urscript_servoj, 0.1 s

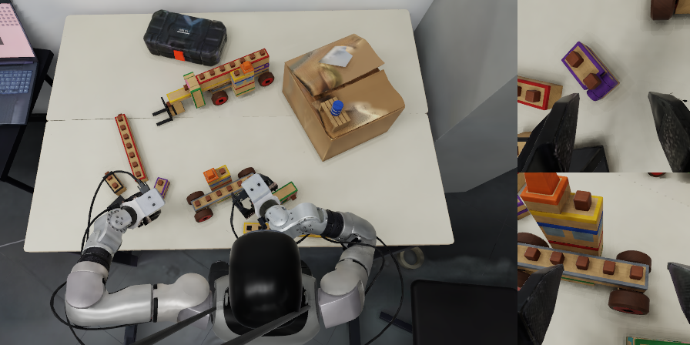R joints -55 -32 46 -34 94 45 -66, 285 39 126, 69 50 -53, 59 -80 2, 78. L joints -73 113 -98 -10 -48 -3 -29, 256 294 81, 49 -29 -82, -81 -50 -30, 51. Camera 14 3 1034, 32 0 -95, -2 -100 -1
servoj([-0.9599, -0.5661, 0.8078, -0.5870, 1.6323, 0.7937, -1.1517]) # right
rq_move(14) # right
servoj([-1.2681, 1.9721, -1.7108, -0.1747, -0.8373, -0.0582, -0.4999]) # left
rq_move(98) # left

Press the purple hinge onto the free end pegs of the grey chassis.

servoj([-0.9461, -0.5501, 0.7834, -0.5849, 1.6297, 0.8167, -1.1579]) # right
rq_move(10) # right
servoj([-1.2447, 1.9419, -1.7585, -0.1557, -1.0350, -0.0505, -0.4194]) # left
rq_move(100) # left
